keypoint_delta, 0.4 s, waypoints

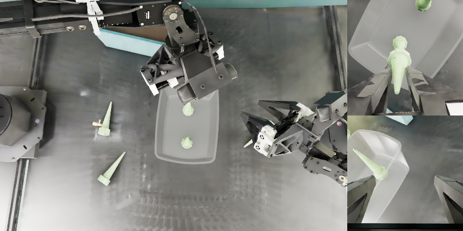R 168 560 147, -63 40 67, 78 41 48, 63. L 14 508 185, 15 95 -26, -87 0 -49, 13. Camera 686, -3 97 24, 100 3 0

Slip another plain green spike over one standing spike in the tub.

R500500500497498498504502502 L503507501510500507487500494
